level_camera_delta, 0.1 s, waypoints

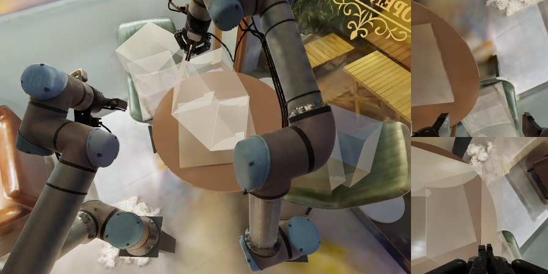R -75 539 655, -30 95 4, -94 -31 16, 3. L -343 598 464, 2 89 46, -100 0 5, 88. Camera 1015, -2 87 50, 100 2 0

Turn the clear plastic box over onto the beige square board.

R533420480505490535497
